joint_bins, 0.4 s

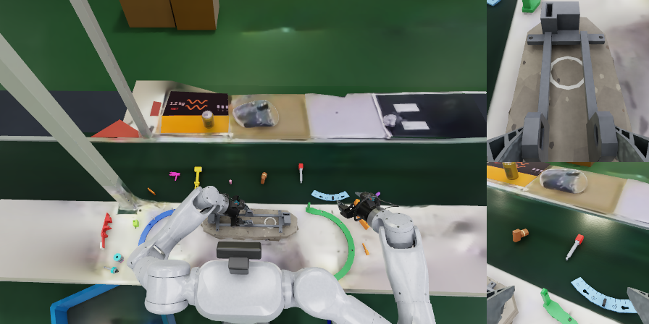R joints 11 33 -12 -120 65 33 32, 353 -391 310, 74 32 -59, 40 -91 0, 82. L joints 67 -57 -49 -98 0 29 -64, 351 -11 91, -1 -70 -72, -100 1 1, 56. Camera -124 -32 1317, 53 4 -85, 3 -100 -2

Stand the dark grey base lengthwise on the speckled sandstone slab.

128 128 128 128 128 128 128 253 130 127 129 131 129 124 130 47
